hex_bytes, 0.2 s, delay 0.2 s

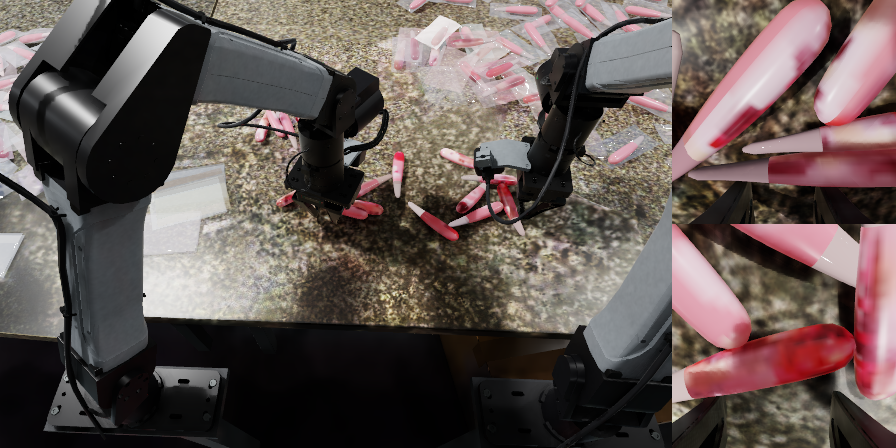R 299 555 401, 1 100 -3, 21 3 98, 52. L -25 556 380, 0 100 -1, 92 -1 -39, 33. Camera 570, -1 84 54, 100 2 0

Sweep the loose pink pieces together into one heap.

A0D83F8097E07FF7407A07F08076347FB8437C199F
